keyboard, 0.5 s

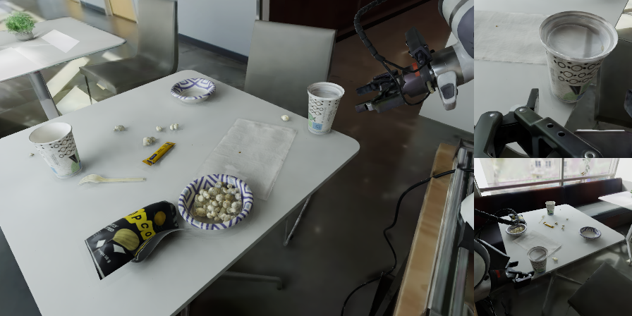R 291 382 704, -83 50 27, 31 -1 95, 87. Camera 482, -2 62 78, 100 3 0

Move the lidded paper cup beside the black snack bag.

> f2 w1
